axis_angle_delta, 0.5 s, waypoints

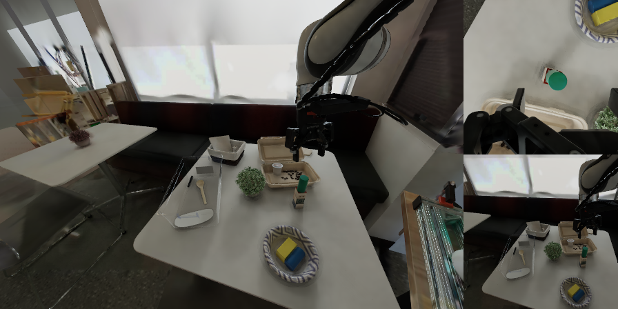R 409 -41 226, -20 17 -96, 59 81 2, 87. Camera 334 401 518, 56 -62 -56, -77 -63 -7

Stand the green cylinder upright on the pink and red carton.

position: -1.4 -0.7 0.5; rotation: -0.41 0.84 0.36 2.0; gripper: 8.7
